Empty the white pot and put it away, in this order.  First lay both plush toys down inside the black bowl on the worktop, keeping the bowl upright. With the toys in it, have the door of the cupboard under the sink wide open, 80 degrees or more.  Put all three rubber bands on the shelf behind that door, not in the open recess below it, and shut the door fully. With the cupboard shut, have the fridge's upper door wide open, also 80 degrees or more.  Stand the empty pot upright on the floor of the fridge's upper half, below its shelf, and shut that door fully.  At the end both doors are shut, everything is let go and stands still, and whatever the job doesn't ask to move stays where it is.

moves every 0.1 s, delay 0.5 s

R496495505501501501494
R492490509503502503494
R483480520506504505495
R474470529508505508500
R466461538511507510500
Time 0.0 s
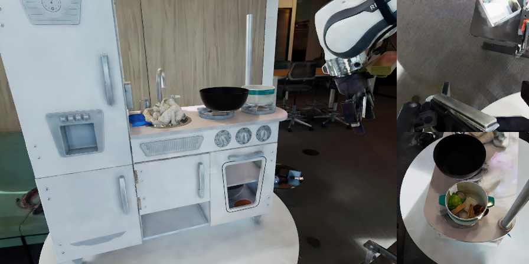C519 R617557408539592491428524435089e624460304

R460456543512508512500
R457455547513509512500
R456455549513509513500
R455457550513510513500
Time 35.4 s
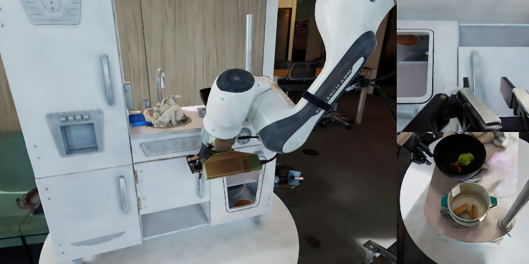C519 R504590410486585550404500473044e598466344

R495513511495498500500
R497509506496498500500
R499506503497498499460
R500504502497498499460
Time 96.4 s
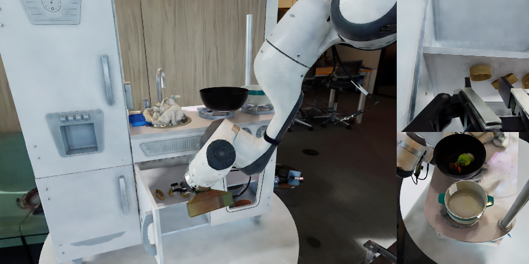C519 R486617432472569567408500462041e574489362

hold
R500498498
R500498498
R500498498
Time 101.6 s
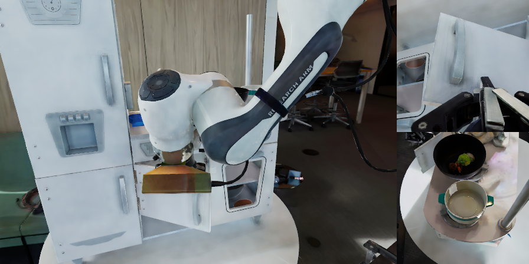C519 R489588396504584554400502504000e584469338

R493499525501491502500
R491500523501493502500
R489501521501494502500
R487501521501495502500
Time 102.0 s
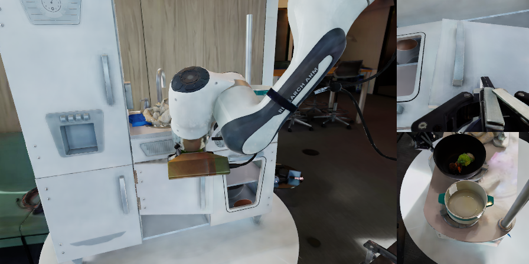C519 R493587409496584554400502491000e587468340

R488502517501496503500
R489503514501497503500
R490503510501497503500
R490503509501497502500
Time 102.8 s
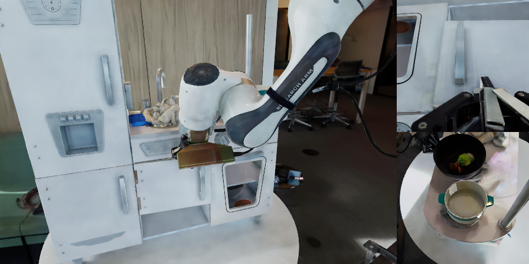C519 R493586418491584554402502482000e588469343

R497501502
hold
hold
hold
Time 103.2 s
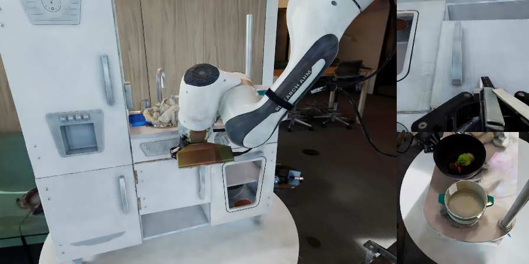C519 R492587419490584554402501480000e588470344

hold
hold
hold
hold
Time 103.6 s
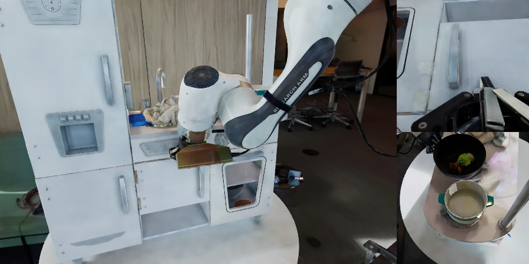C519 R491587420489583554402500479000e587470345

hold
hold
hold
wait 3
R502496493
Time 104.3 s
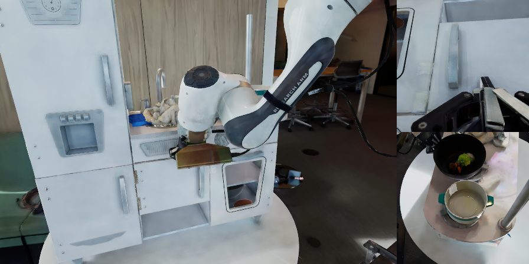C519 R491587420489583554402500479000e587470345

R503492487
R506483473
R510477460
R510466451501500499514
R510458447502500499508
R501449455504499500505
R494445464506498500500
R487444475507497500511
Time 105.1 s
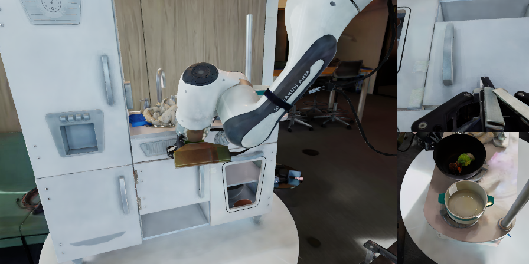C519 R489585418487583555402499478000e588469343

R482445481507496499511
R477446485507495499509
R473446487507495499500
R471447487507494499511
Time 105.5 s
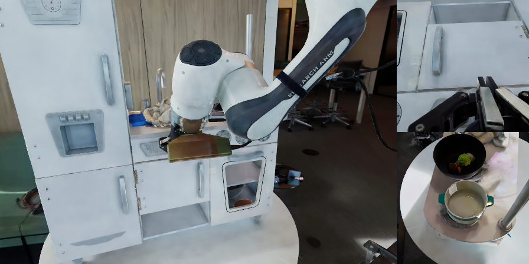C519 R485571405483580557403497475008e593464333

R470447488508494499511
R469447488508494499509
R468446489509494498500
R468446490509493498512
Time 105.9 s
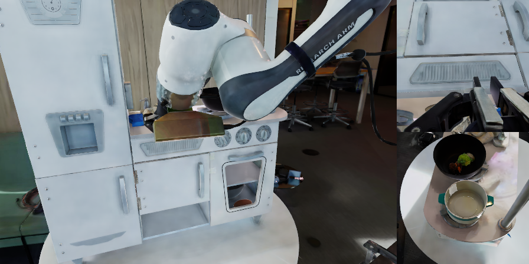C519 R477553399477574564404496471019e597462326

R466446490509493498512
R467451492508494498509
R468456493508494498500
R472469495506495497500
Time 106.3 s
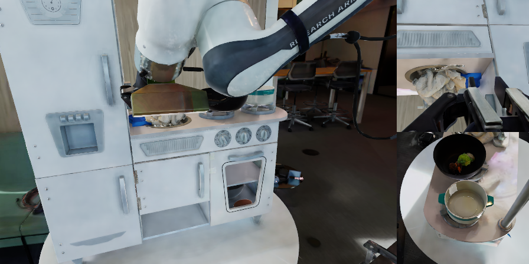C519 R467535395471567568407495465031e597461324

R476479498505496497500
R484493501502498496500
R489501502501499495500
R493506503500499495500
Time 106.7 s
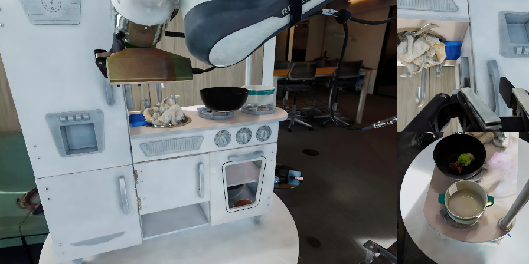C519 R458516391464559572409496459043e597462323

R495507502500499495500
R496507502500499495500
R497507502500499495500
R497506501500499496500
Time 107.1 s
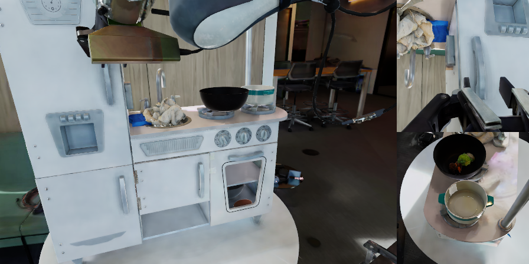C519 R452507389461555574410496456042e595462324

R498505501
R499503500
hold
hold
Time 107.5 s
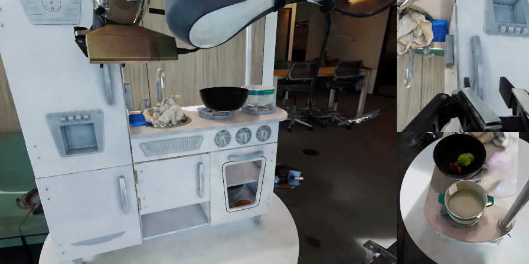C519 R451508389462555574411498455042e594463324

hold
hold
R502500500
R502500500
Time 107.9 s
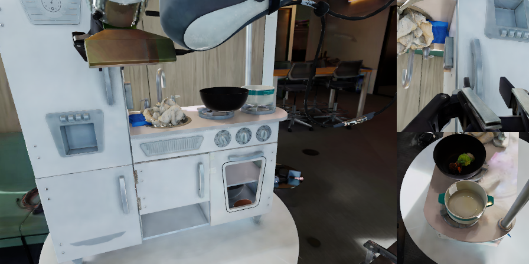C519 R450509390463556574411501455042e592463325

R502500500
R502500500
R502500500
R499503505
R496507511
R491513519
R486519526
R481520529
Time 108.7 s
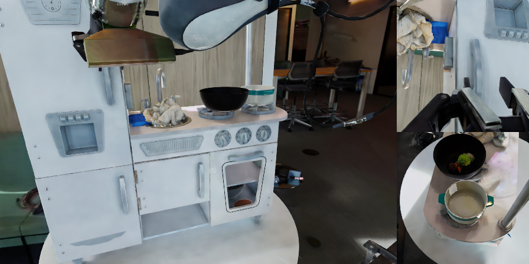C519 R450509390463556574411500455042e592463325

R477520531
R476517527501498502500
R477514524501498502500
R479510518502498503500
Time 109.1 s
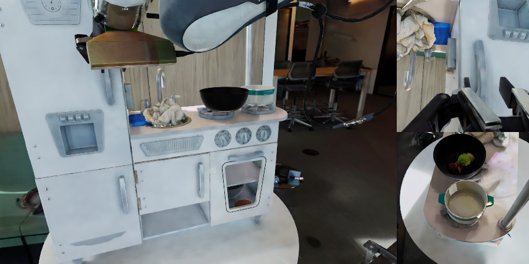C519 R451511392464557574410501456042e591464326

R481507515502498503500
R485504510502498503500
R487501506502498503500
R489500504502498503460
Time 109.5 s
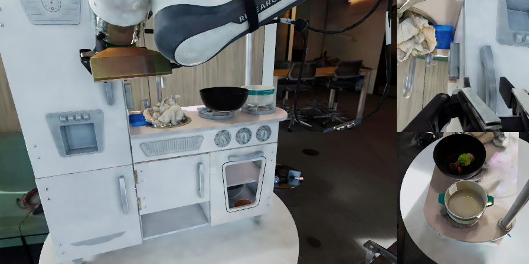C519 R448517400466558574410502457042e587466331

R490499503502498503460
R491499502502498503461
R493500504502498502470
R497500506502500502479
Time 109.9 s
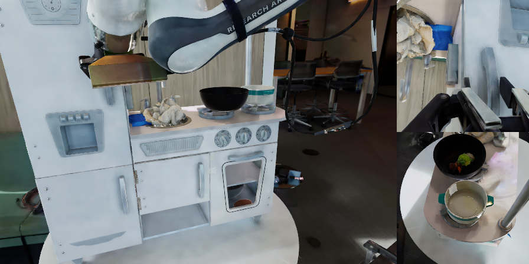C519 R446520404466558574410502457042e584468334

R501500507501501501486
R501500507501501501486
R501500507501501501486
R501500507
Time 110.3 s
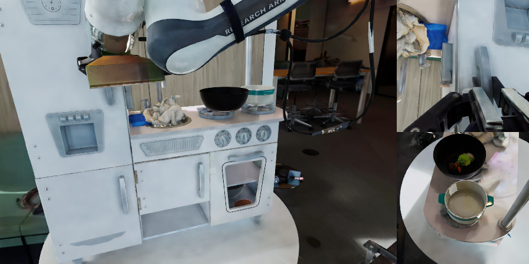C519 R443520403464558573411501455018e583468334

R501500507
R501500507
R501500507
R501500507
R501500507
R501500507
R501500507
R501500507
R501500507
R501500507
R501500507
R501500507
R501500507
R501500507
R501500507
R501500507
R502500499501503501490
R503500492500504501490
R503500480499506500490
R504500468498509499490
R502500456496510498490
R500500446495511498490
R496500441494511498490
R492500439493511498490
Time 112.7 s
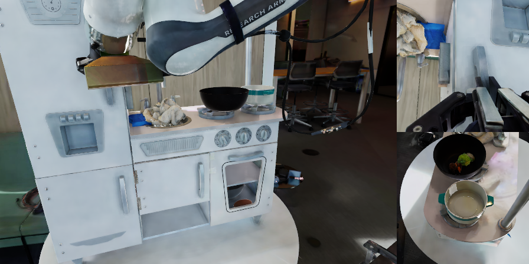C519 R443520402464557573411500455014e583469334

R488500441493510498490
R485500443493509498490
R482500447493509498490
R480501450492508498490
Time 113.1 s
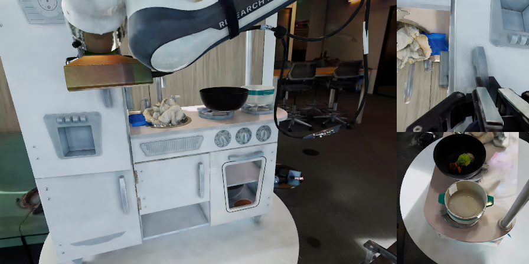C519 R443520393472559576406500465014e580469332

R480501456492507499490
R481501461493505499490
R484501470494502499514
R488501477495500500510
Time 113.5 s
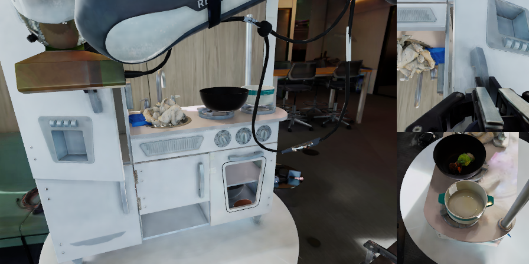C519 R441520378482562576403501476015e573473329

R490501482495499500510
R494501487496499500500
R497502490496500499500
R498502490496499498500
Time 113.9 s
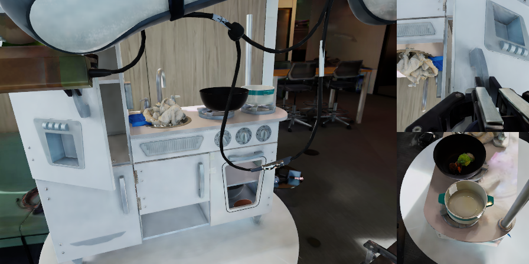C519 R437520370488564576401501483016e566478327

R499502490497499498500
R500502493
R501501496
hold
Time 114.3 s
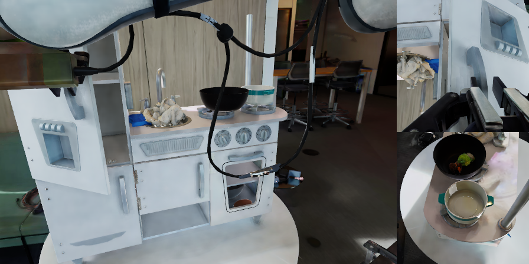C519 R435519368487565575401499484026e563480326

hold
R504496494
R506493487500499500500
R512490479500495500500
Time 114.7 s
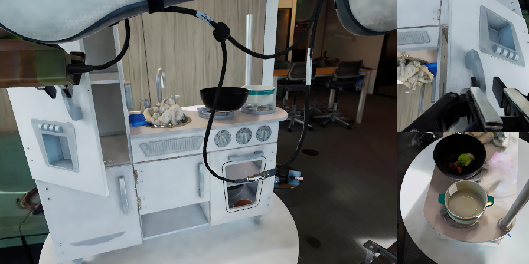C519 R434520365487567573401500483026e562481326

R518488475501491500500
R529489481502485501488
R537493488502479501488
R545498503503474502477
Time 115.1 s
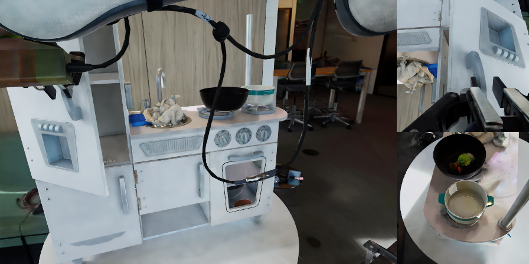C519 R434520364488568572402500483026e563480325

R552503514505472502486
R555506525506472502487
R556510531507472502500
R553511538507472503500
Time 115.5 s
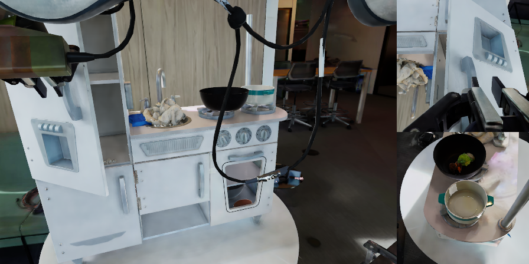C519 R435517355478570568405500470014e570475324

R550510543507472504500
R544510545506472505500
R537510544506472506500
R519511538507474509500
